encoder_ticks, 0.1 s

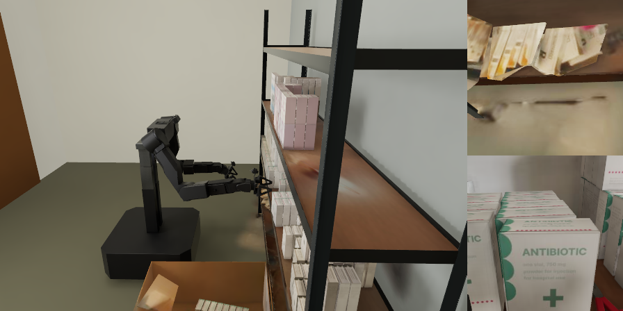R joints -37 16 0 -64 -13 1 11, 798 -355 91, 99 -11 1, -11 -99 -1, 94. L joints 5 -8 1 86 0 1 -35, 599 277 -138, 83 11 -55, 4 -99 -13, 99. Torso joints 180. Base. Camera 620 -1938 854, -2 94 -34, 100 2 0
1631,2225,2042,1319,1896,2057,2175,94,2102,1958,2060,3030,2048,2055,1651,99,180,0,0,2048

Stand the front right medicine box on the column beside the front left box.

1622,2225,2044,1335,1897,2057,2169,95,2102,1958,2060,3030,2048,2055,1651,99,180,0,0,2048
